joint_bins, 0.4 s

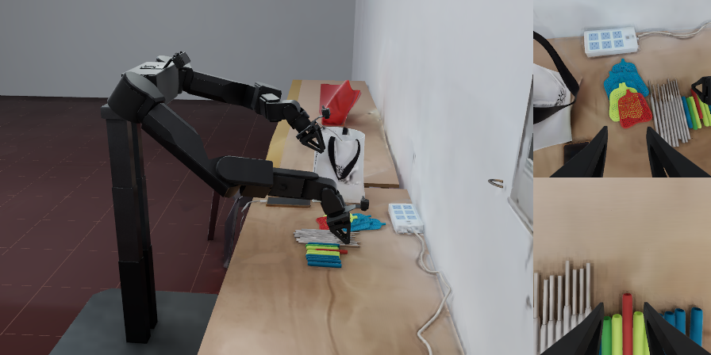R joints -54 12 49 -38 -47 -18 57, 651 -194 54, 38 -1 -92, -1 -100 1, 38. L joints 72 -21 -81 96 68 65 -56, 562 60 267, 64 -10 -76, -13 -99 3, 37. Camera 573 -1763 821, -10 93 -34, 99 11 0

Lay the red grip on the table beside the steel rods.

128 127 127 130 128 129 128 101 108 125 123 144 119 125 147 98
